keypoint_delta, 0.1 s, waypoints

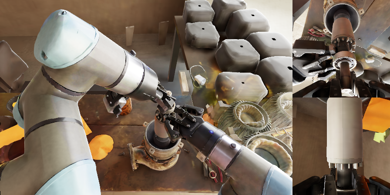R 63 424 273, -66 16 73, -74 -1 -67, 30. L 61 363 273, 56 77 29, -45 0 89, 21. Camera 815, 0 80 60, 100 0 0

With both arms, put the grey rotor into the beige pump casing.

R501512500476498480520499520 L499511501513498482495497518
